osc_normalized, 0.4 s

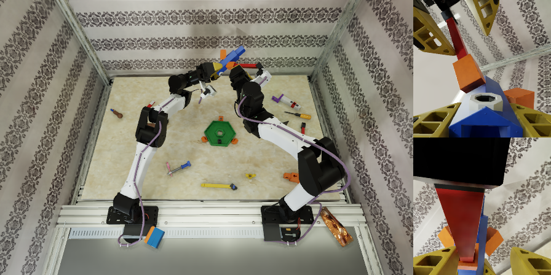R 462 -127 334, 100 4 2, 4 -61 -79, 43. L 516 -49 307, 4 -91 41, 53 -33 -78, 38. Camera -173 -11 966, 49 2 -87, 0 -100 -2

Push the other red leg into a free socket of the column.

[-0.324, -0.201, -0.068, -0.241, 0.001, 0.085, 0.06, 0.008, 0.002, -0.009, 0.004, 0.007, 0.001, 1.00]
